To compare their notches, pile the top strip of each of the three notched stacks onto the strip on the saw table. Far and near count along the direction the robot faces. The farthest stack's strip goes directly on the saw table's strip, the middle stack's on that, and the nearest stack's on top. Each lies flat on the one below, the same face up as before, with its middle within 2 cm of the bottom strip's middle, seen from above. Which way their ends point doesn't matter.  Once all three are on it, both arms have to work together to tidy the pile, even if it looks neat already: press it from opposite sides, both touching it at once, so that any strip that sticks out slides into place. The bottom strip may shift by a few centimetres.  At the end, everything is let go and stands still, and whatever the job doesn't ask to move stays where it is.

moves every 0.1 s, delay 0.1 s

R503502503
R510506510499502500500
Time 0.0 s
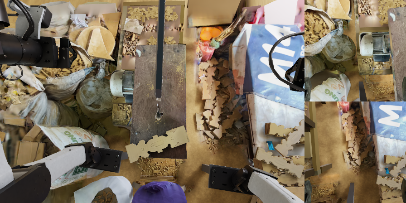C574 R586605298507588546599500486098 L428606319504589545600501491098

R521515521498504500500
R536526533497507500500
R551536542497509500500
R565547546497510500500
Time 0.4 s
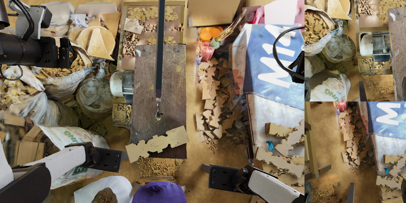C574 R595613306508590542598501479098 L428606319504589545600501491098

R577559546497511500500
R587571541497512499500
R595583533497513499500
R600594521497514499500
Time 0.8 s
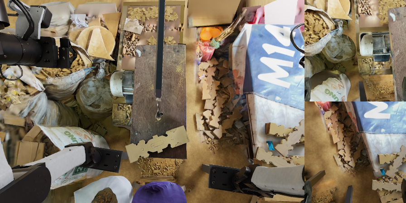C574 R617633317511593534594502466098 L428606319504589545600501491098

R601605507497514499500
R597614491497514499500
R565576491499508498500
R559578482499508498500
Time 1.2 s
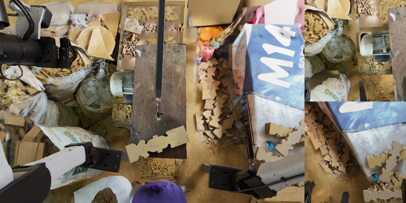C574 R647669316513596524586502449098 L428606319504589545600501491098

R558584473500509497500
R558608458498511499500
R540586462497509501500
R530583455497509501500
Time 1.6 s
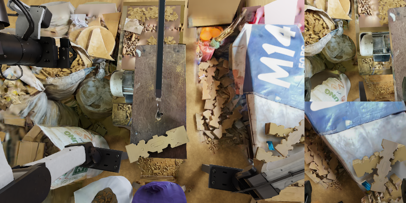C574 R665704302513598518578501437098 L428606319504589545600501491098

R526574457499508499500
R522583454500508499500
R509590445498508503500
R502577447498508503500
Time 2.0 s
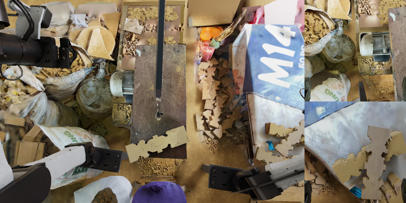C574 R671728287514598515571501429098 L428606319504589545600501491098

R499555462499505501500
R501532480
R501515493
R499508499
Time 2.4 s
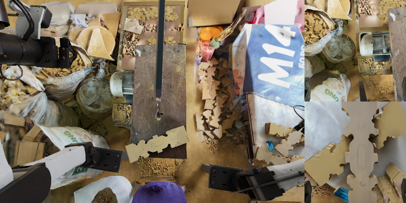C574 R672741277515598513566500425098 L428606319504589545600501491098

R496507499
R493507498499499503500
R491508497499499503500
R491508497499499503500
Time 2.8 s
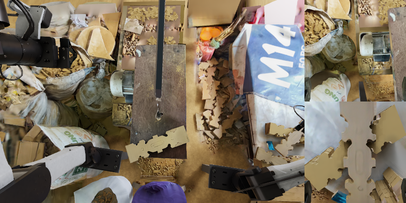C574 R673740277516598514566500425098 L428606319504589545600501491098

R492507497499499503500
R492507498499500503500
R494504499
R497501500
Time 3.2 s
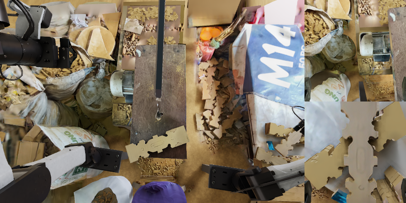C574 R672742277515598513567500426098 L428606319504589545600501491098

hold
hold
hold
hold
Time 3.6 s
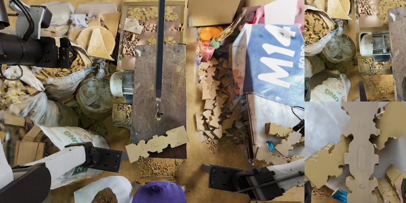C574 R671743276514598513567500426098 L428606319504589545600501491098

hold
hold
R504511498500499500487
R506523496500499500487
R507533496500498500493
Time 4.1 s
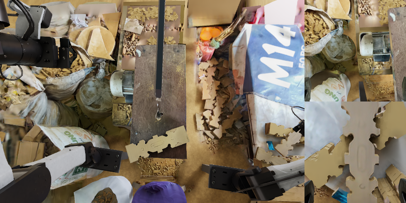C574 R672745277514598513567501426086 L428606319504589545600501491098

R505534496
R506525497
R509518499501498498500
R510513501502498497500
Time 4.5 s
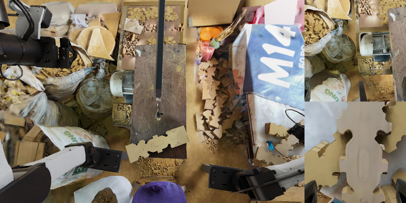C574 R670756275510599512568502426086 L428606319504589545600501491098

R510512502502499497500
R507510501502499497500
R507508500
R508507501
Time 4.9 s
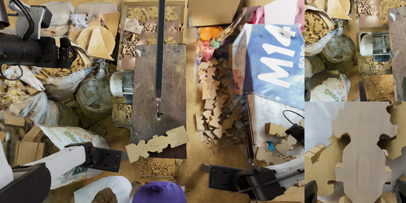C574 R670760275511599512568501427086 L428606319504589545600501491098

R509507501501499497500
R509506501
R507506501
R507505501
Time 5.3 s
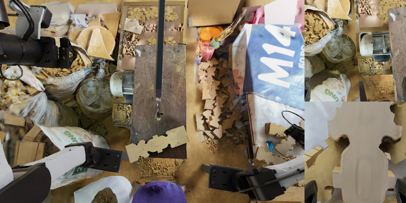C574 R671762275511599512568501427086 L428606319504589545600501491098

R507504501
R507501501
R507500501
R507499500
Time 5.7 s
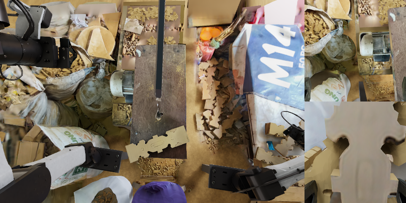C574 R671763275512599512568501427086 L428606319504589545600501491098

R507499500
R506499500
R504500500
R502500500
hold
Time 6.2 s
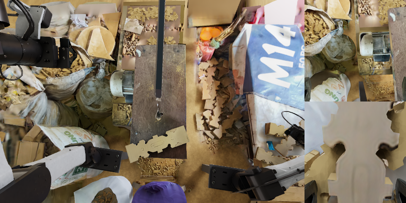C574 R673763276514598513569500427086 L428606319504589545600501491098

hold
hold
R499500500500500501460
R499501500500500501460
